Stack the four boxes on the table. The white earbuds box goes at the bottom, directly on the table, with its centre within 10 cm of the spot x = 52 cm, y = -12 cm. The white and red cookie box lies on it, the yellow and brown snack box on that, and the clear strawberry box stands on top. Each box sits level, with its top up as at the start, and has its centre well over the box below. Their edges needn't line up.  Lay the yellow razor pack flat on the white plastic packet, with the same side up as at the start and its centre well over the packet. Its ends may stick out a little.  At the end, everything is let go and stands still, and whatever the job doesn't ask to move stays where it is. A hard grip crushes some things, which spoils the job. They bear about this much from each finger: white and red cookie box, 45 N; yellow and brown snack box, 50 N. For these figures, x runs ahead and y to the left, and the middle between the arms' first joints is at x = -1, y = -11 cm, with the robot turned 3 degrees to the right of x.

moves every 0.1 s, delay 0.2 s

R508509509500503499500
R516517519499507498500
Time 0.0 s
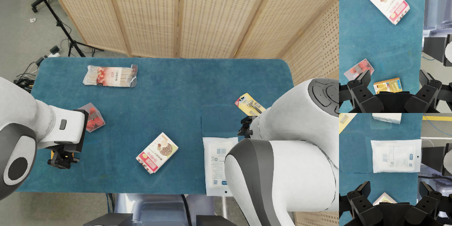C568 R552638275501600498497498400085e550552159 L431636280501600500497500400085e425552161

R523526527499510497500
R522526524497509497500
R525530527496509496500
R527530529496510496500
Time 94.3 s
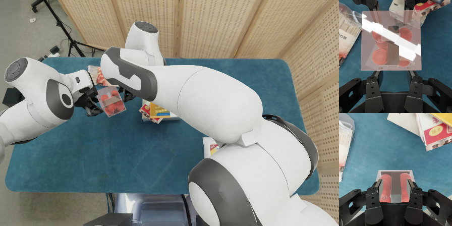C568 R451674341459589481544501410042e532576255 L428671328522597514544503410042e424548221

R521473485496501502500 L560479509498502497500
R525472486497501503500 L563478510498502497500
R518476485497501503500 L557481509497502497500
R521476485497501503500 L560481509497502497500
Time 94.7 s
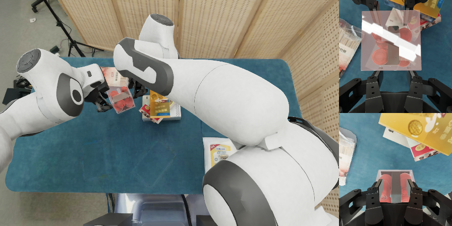C568 R464668343459589481542501409042e538571253 L441666331523596514542504409042e427547220

R522477485497501502500 L561482509497502497500
R526477486496501502500 L565481509497502497500
R519480486496500502500 L559484508498502496500
R521483487497500502500 L561487509498502496500
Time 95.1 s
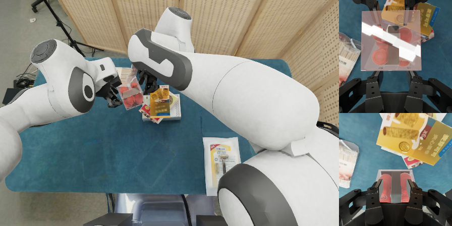C568 R473664344458589482541501409042e542568250 L450662333523596514540503409042e428547220

R522486488497501502500 L563491510498502497500
R524489488497501502500 L564494511497502497500
R521490488497501502500 L561496511497502497500
R514496488497501502500 L554505510496502496500
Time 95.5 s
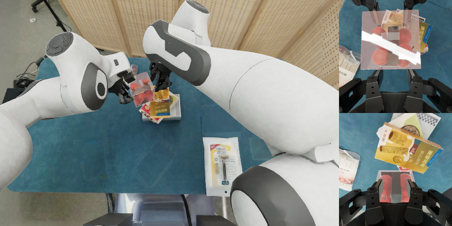C568 R485662345458589483539501408042e545565248 L462658334523596514538505408042e430547220

R506501487497501502500 L546512509496501496500
R500504486497500502500 L539516508496501496500
R496504486497500503500 L536516508497500497500
R493503488498500503500 L534514509498500497500
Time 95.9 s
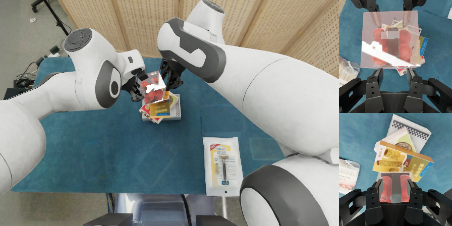C568 R494664346458589483537500407042e548565248 L470660335524596512536503407042e431549224

R492502489498500503500 L533511510498499497500
R491503490498499503500 L532510510499499497500
R490503490498499503500 L532509510499499497500
R490504490498499503500 L532508511499499497500
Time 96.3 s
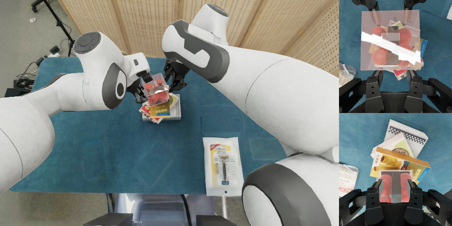C568 R496665346458589483537499407042e549565248 L473662335524596511536502407042e431549226

R489504490498499503500 L530507511499500497500
R487502490498499503500 L528505511500499497500
R485501490498499503500 L526503510500499497500
R483499489498499503500 L525501510500499497500
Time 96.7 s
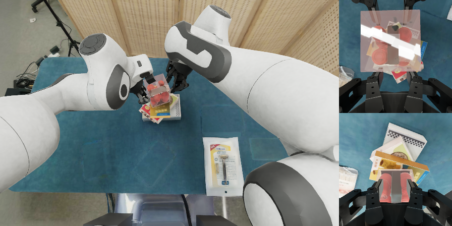C568 R498666346458589483537499407042e549565248 L474664335524597511535502406042e431550228

R483499489498499503500 L525500509500499497500
R483499489498499503500 L525500509500499497500
R483499489498499503500 L525500509500499497500
R483499489498499503500 L525500509500499497500
R483499489498499503500 L525500509500499497500
R483501488498499503500 L525503508500499497500
R484504487498499503500 L526506507500499497500
R484506486498499503500 L526509506500499497500
R485508486498499503500 L526510506500499497500
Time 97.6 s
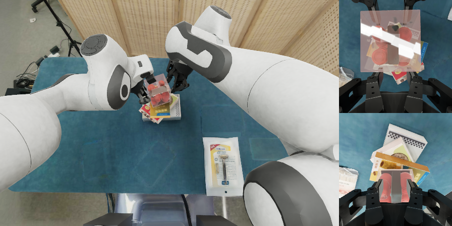C568 R498667346458589483536500407042e549565248 L474665336524596511535502406042e431550229

R484509486498498503500 L526511506500499497500
R483508486498498503500 L525511506500499497500
R485508488497498503500 L522512506500499497500
R488508490497498503500 L519512506500499497500
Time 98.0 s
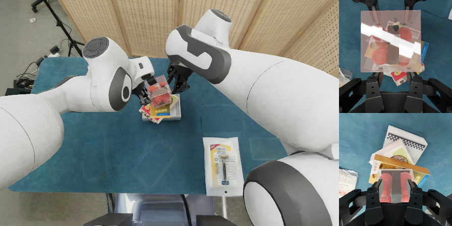C568 R499669346458589484536500407042e549565248 L475668335524596511535501406042e431551230

R494505493499499502500 L512510504499499499500
R501502496500500500500 L506508502498499500500
R513496501 L494503497
R525492506 L481498492
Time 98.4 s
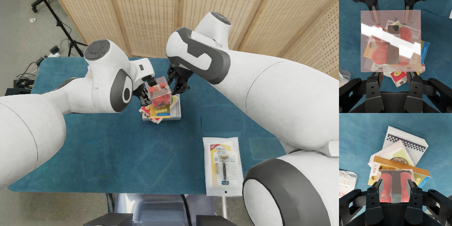C568 R499671346458589484536500407042e550566249 L475669335524597511535501406042e431551230

R536477509499500500522 L470483487498498500521
R542462512499499500522 L462467483498499499521
R544450511498499500540 L460452479499499499540
R543444511498498500529 L461443477499499499529
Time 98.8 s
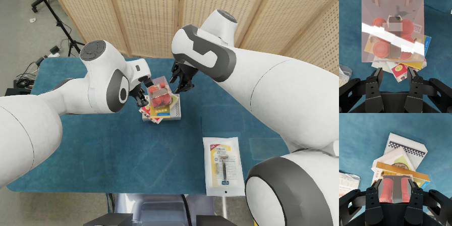C568 R506668349457589485535501406056e551565249 L469668334523597510536501407056e430550227

R530459505498498499519 L475456480499499499520
R517476499498498499507 L488473484499499498508
R507493495498498498500 L500489489499499497500
R503501492497498498500 L505500492498499496500
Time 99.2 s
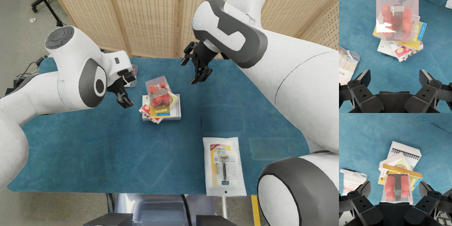C568 R516653354456589486534503406085e554564247 L457654331521597511536503407085e430547217

R502503492497498498500 L506503495498499496500
R502503492497498498500 L506501496498499496500
R502503492497498498500 L506500498499500497500
R502503492497498498500 L506499499499500497500
